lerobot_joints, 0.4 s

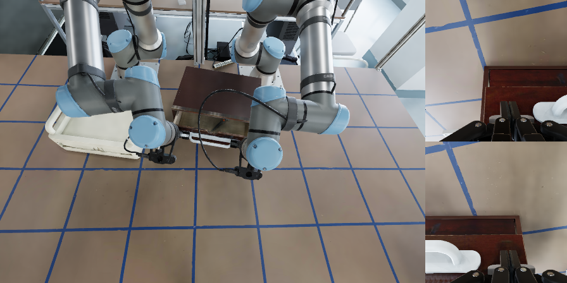R joints 102 -64 81 -77 -79 20, 471 -82 170, -54 10 -84, -18 -98 0, 4. L joints -97 -121 -73 -109 92 2, 520 184 168, -54 10 -84, -18 -98 0, 4. Camera 876 8 809, -50 7 -86, 3 100 6
{"right_j1.pos": 102.0, "right_j2.pos": -64.1, "right_j3.pos": 80.6, "right_j4.pos": -77.0, "right_j5.pos": -78.6, "right_j6.pos": 19.7, "right_grip.pos": 5, "left_j1.pos": -97.3, "left_j2.pos": -121.2, "left_j3.pos": -72.6, "left_j4.pos": -108.6, "left_j5.pos": 92.2, "left_j6.pos": 1.9, "left_grip.pos": 5}

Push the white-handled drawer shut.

{"right_j1.pos": 104.5, "right_j2.pos": -70.9, "right_j3.pos": 91.2, "right_j4.pos": -79.4, "right_j5.pos": -76.5, "right_j6.pos": 22.2, "right_grip.pos": 21, "left_j1.pos": -96.9, "left_j2.pos": -112.3, "left_j3.pos": -86.5, "left_j4.pos": -105.3, "left_j5.pos": 92.7, "left_j6.pos": 2.1, "left_grip.pos": 21}
